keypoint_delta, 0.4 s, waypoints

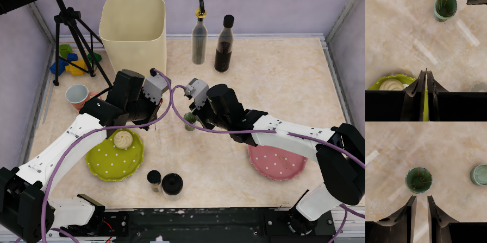R 38 832 476, -56 58 59, 67 -10 74, 13. L -95 782 439, 47 73 49, 75 -3 -66, 0. Camera 953, -1 88 48, 100 1 0

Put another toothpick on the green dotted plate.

R489523502485478504483478505 L450529451434540483436538470
